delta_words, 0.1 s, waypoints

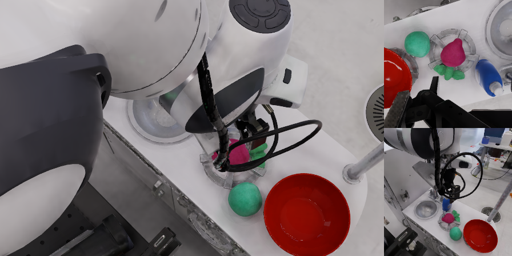R 64 822 307, -3 100 -1, -51 -1 86, 88. Camera 1036, 0 94 33, 100 0 0

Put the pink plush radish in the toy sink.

R right 14 down 59 near 14 tipright 1
